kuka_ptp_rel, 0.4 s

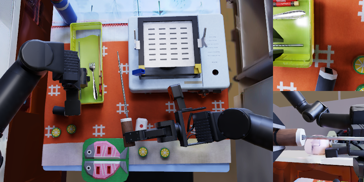R joints -40 -45 91 -96 -116 29 41, 224 41 200, -16 98 9, -2 9 -100, 30. L joints -38 32 -53 -65 -69 -58 -64, 409 240 19, 0 11 -99, -7 99 11, 14. Camera 230 11 843, 19 2 -98, 1 -100 -2

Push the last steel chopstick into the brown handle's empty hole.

R: GRIP(0.0)
L: PTP_REL {A1 -0.06, A2 -0.12, A3 -0.07, A4 0.29, A5 -0.22, A6 0.20, A7 0.42}
L: GRIP(0.0)
